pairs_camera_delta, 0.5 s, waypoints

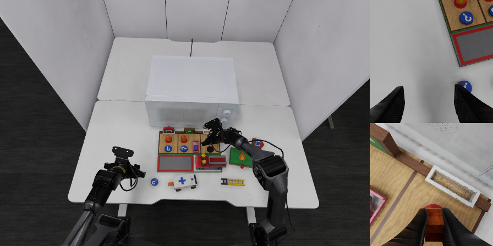R 137 75 1154, -27 9 96, 87 -41 28, 16. L -226 182 915, 10 0 99, 97 21 -10, 50. Camera 1073, 2 -52 -85

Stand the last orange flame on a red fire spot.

R: position x=+0 y=+2 z=+6 rotation rx=+0.3 ry=-0.1 rz=+0.1 grip=-16 | L: position x=+0 y=+0 z=+0 grip=+1
